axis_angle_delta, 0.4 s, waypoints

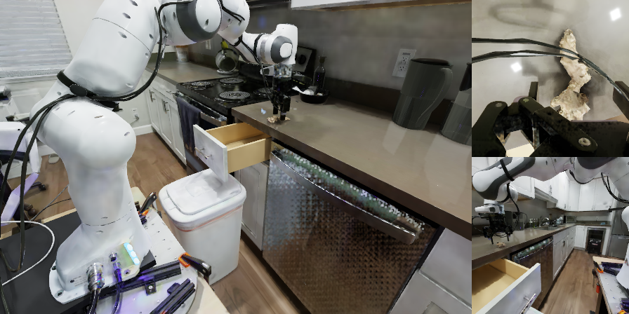R 722 133 25, -1 -1 -100, -45 -90 1, 78. Camera -21 -498 360, 54 68 -49, 78 -63 0

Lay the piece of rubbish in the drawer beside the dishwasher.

position: 0.5 0.0 -1.1; rotation: 0.31 -0.32 -0.89 1.9; gripper: 7.8
